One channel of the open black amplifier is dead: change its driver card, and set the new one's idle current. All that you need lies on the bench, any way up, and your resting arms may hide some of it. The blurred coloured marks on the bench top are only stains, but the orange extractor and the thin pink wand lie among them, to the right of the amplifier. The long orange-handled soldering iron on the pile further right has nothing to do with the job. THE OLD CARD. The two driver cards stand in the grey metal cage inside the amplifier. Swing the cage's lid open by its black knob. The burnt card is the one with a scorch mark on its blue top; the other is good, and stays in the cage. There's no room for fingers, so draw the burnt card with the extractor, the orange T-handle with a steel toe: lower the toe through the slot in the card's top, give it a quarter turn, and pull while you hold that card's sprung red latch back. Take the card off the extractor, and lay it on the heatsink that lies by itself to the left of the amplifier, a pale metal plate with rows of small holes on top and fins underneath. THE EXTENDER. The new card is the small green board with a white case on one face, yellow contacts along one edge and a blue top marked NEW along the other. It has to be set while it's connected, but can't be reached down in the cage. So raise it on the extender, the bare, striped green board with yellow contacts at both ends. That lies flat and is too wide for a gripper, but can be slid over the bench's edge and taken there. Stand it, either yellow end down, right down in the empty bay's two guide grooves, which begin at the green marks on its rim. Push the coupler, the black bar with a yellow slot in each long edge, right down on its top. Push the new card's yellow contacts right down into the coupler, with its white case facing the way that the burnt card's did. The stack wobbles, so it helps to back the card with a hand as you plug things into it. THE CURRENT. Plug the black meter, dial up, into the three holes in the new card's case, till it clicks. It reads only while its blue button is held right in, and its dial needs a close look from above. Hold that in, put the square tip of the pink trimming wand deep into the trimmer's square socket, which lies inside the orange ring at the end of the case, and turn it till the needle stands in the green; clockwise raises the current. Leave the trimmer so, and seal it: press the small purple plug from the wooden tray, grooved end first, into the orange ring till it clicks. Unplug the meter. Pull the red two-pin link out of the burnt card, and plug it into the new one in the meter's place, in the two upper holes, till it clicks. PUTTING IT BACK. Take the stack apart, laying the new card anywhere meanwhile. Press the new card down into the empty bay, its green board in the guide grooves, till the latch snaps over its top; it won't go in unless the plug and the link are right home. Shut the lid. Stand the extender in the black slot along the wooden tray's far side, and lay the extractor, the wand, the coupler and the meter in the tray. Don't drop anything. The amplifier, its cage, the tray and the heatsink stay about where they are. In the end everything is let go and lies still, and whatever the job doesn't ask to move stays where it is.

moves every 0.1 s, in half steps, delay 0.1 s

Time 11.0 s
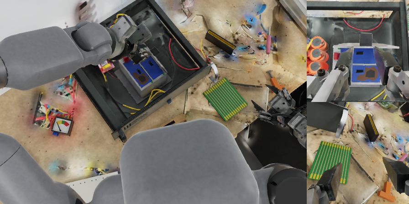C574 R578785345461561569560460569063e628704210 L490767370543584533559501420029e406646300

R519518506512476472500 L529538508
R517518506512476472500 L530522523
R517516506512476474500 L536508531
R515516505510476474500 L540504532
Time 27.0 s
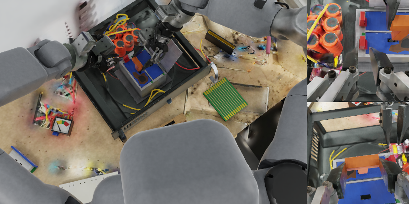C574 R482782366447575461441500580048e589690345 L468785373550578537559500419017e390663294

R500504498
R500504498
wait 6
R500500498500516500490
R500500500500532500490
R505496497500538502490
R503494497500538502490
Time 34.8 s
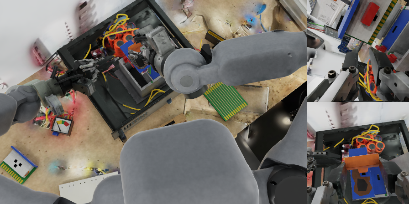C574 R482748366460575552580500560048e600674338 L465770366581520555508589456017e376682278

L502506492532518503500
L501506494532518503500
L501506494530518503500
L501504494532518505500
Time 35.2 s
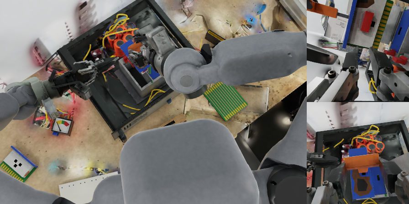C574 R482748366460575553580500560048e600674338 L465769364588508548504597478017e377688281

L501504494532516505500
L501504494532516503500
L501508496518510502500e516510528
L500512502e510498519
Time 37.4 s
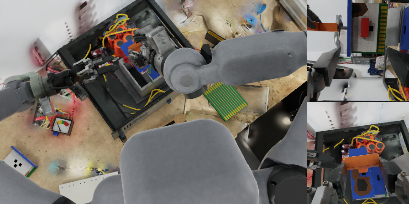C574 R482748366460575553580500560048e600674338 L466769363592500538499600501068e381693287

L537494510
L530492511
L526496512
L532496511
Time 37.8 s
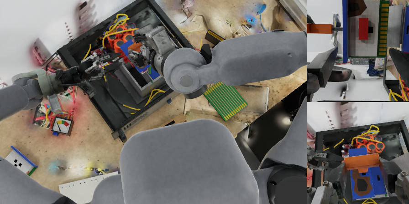C574 R482748366460575553580500560048e600674338 L472769366592502539498600501072e382693290

L519498506e514492520
L516498503e514490520
L514500503
L516500503
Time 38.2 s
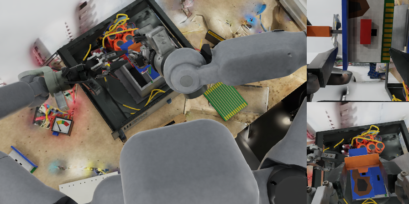C574 R482748366460575553580500560048e600674338 L476769368592501538498600501072e385692293

L514500503
L514498503
L514498503
L516498503e511494515
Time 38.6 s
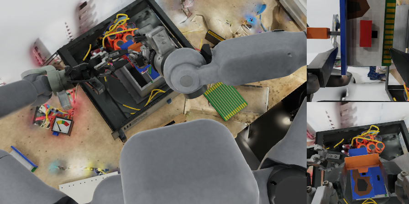C574 R482748366460575553580500560048e600674338 L478769369592502538498600501072e386692295

L512498503e511492515
L504500499
hold
hold
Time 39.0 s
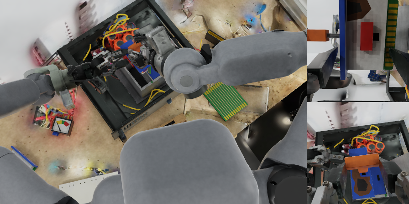C574 R482748366460575553580500560048e600674338 L479769369592501538498600501072e387692297

hold
L500498500500500500460
L500500500500500500460
L500500500500500500460
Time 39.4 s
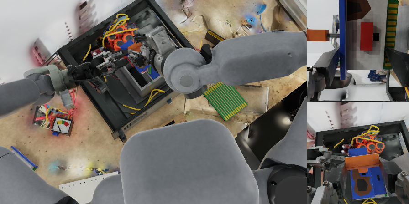C574 R482748366460575553580500560048e600674338 L479769369592501538498600501059e387692297

L500500500500500502460
L502500500500500502460
L500500500500500500460
hold
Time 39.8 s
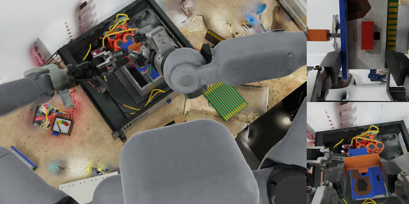C574 R482748366460575553580500560048e601674338 L479769369592502538498600501055e387691297

hold
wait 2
R500500498500482500490
R500500498500466500490
R502500498498464502490 L502500498
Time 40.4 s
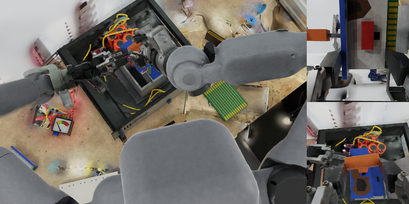C574 R482748366456575549574499567048e604674337 L479769369592501538498600501055e387691297

R502500500498464502490 L502498498
R502498500500464502490
R502498500500464502490e527472471
R502498500498464502490e517460477 L502498498498502500490
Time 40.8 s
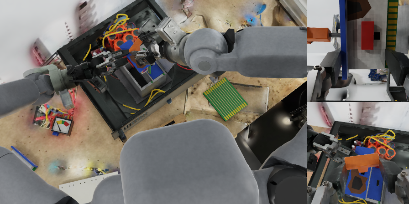C574 R482748366444575535552499585048e613675330 L479768369592501539498600501055e387691297

R502496500498462500490 L504496499e508496510
R502496502500462500490 L504496501
R501498504500464502490e493466496 L504496501
R499498504498464502490e484456500 L504496501
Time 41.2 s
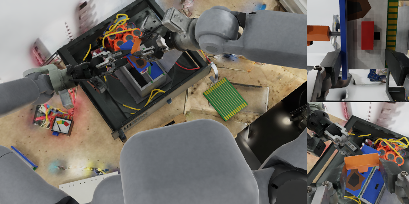C574 R482748365436575517526499597048e615670328 L479768369593501538498600500055e388691297

R499496504500462500490 L504494501500502498490
R499498504500464500490 L504494501
R499498504498464500490 L504496501
R500500502498462500490e461476520 L504496501
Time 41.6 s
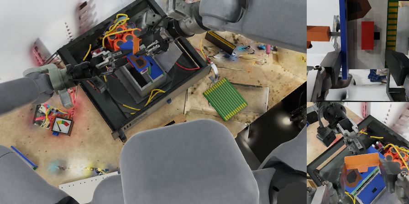C574 R482748365434575499498499600048e611664329 L479768369593501537499600500055e388691298

R497500503500462502490e456480523 L504496501
R497500503500462500490 L502496502
R498500502498464500490 L502498502
R498500502498464500490
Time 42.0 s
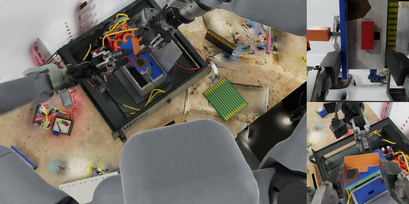C574 R482748365437575480470500595048e602661334 L479768369593501537499600500055e388691298

R498502502498462502490
R496502501500462502490
R494502501500462500490
R494500501498478500490
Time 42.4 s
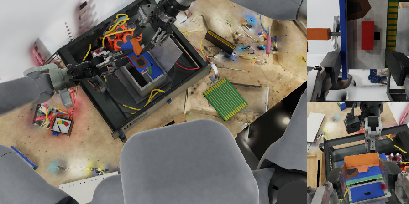C574 R483748365445575464444499583048e593662339 L480768369593501537499600500055e388691298

R493500503
hold
hold
hold
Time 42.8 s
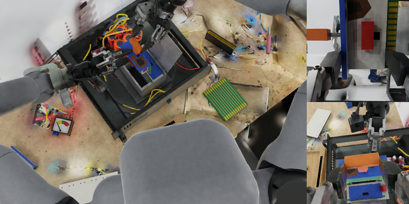C574 R482748366448575460439500580048e589663341 L479768369593501537499600500055e388691298

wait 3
R500500498
R504500501
R502496500
R502492500
R502488500
R502484500
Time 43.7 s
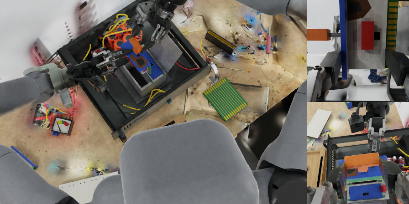C574 R482747366448575459439500579048e589663341 L480768369593501537499600500055e388691298

R502480500
R500478502
R500482500 L498506498
R498486500 L497508497
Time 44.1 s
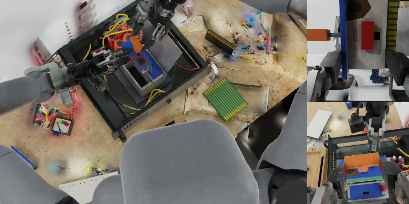C574 R482745366447575459439501580048e589662341 L480767369593500537500600501055e388691298

hold
R503500503
R503500503
R503500503
R503500503
R503502503
R503502503
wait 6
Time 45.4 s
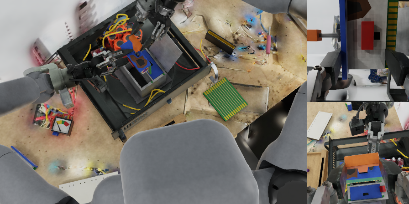C574 R482744366447575459439500579048e590661340 L480768369593501537499600500055e387690297

R516496493506496501490 L477500483
R532492485510490502490 L455500463498498502490
R539488482509488504490 L441504454
R523492487505492503490 L464500469
R516502483511488505490 L473502463487494503490
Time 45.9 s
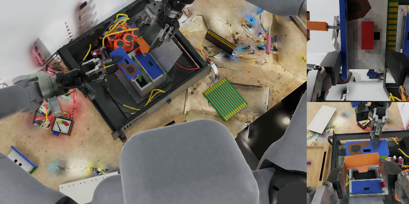C574 R488743364448576461435495576048e594660338 L471768362592502538498600499055e383688291

R513510476521480507490 L473504447476488507490
R509506477517484506490 L478502452480488506490
R510508475517482506490 L489500450478488505490
R512514472523476507490 L484502445472484508490
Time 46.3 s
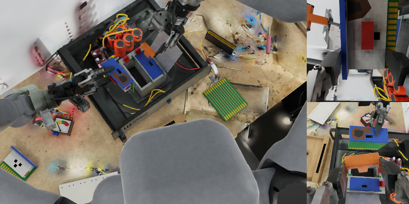C574 R491745361450579464427484567048e599659335 L466769354589512544494599486055e377681281

R516516467525474508490 L478504432467482509490
R516516465527474508490 L483500431469484510490
R516518465527474508490 L483498431469484510490
R517518463525474508490 L480500432470482508490e485466394
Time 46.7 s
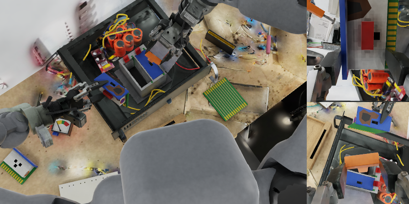C574 R495749356452583472418469548048e605659331 L460772342581530551489593464055e372672264

R517520463525472508490 L482502433470482508490e492466400
R517522463525472510490 L482504433469482510490
R515524462525474510490 L482506434469484510490
R515524462525474508490 L480512432469484510490
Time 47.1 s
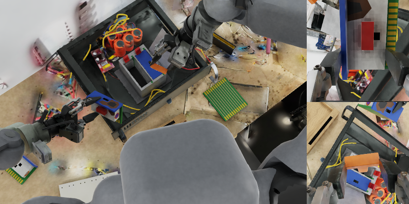C574 R499753351452586479413457524048e612661327 L455774328571547553490581442055e372663248

R515524460525472508490 L476520431469482511490
R515524460525474510490 L477522429469482511490
R515526460523474509490 L477526427467484511490
R515526458521474507490 L477530429467484511490
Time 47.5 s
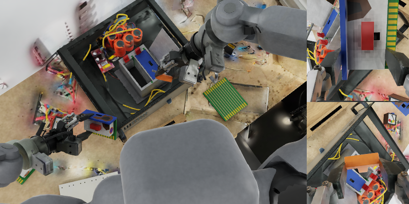C574 R502758346451586488413451498048e619665322 L450778315560563550493566425055e377649249

R509516469511484505490 L487518456480490508490
R507516469513484507490 L489520457482492506490
R510522472521478507490 L481530447475486509490
R509516469511484505490 L486524454480490508490
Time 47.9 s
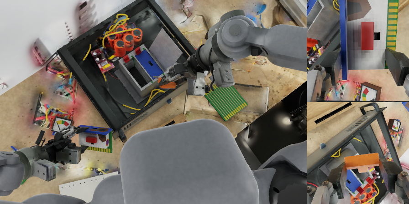C574 R505762342449586493417449478048e625669317 L446782306551574544498552415055e382642252

R509516469511484505490 L488524452478490505490
R512520474519480506490 L480536444474486508490
R509518469513484507490 L486528454480490508490
R509518467513484507490 L488528452478490505490
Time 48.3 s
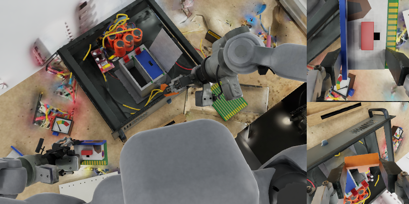C574 R507766338447585498422450462048e630673312 L442788297543583536503538408055e384640255

R511522468519480506490e523514468 L480536442474486508490
R509518467511484505490e515506477 L485528456480492506490
R510518472511484505490 L489526457480492506490
R512522474519480506490 L481534447474486508490
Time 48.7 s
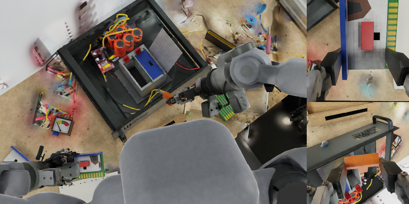C574 R509769334444583501430453446048e634677307 L439794288536589526510525404055e384641258

R511520470513484505490 L487526456480490506490
R509522467511484505490 L489526457480492506490
R511528470519480506490 L483534447474486508490
R509524469511486505490 L489526459480490506490
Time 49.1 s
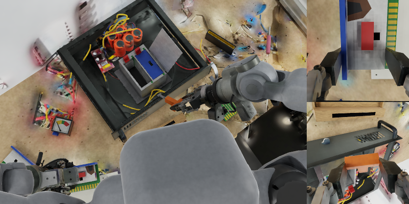C574 R512774330441581506439461431048e638681300 L435800278529595515518510402055e383644261

R512528466511484507490 L495530468487494503490
R513536470523476507490 L496542462487494503490
R519552459521476507490e515514460 L502546464491496502490e476556515
R516556454521476509490 L508542475e477554511
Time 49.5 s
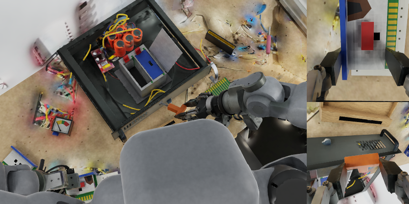C574 R514780326437577509452470417048e641684293 L434807271525597507523501403055e379651263

R519562459521476507490 L507524485
R521570460519476506490 L501508494
R515550471509486504490
R517554471508488502490
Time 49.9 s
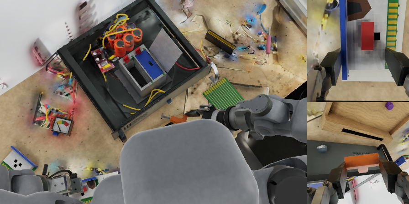C574 R517791320431571511468483407048e642686290 L435811268525597506523500403055e377657264

R512560472518480504490
R517560471512484501490
R517562471510486502490
R512558476513484505490
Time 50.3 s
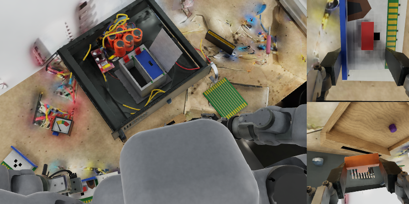C574 R520800317428568511479494402048e640687296 L435811268525597506523500403055e377657264

R516562473510484500490
R509536479504492499490
R503530486
R500530492
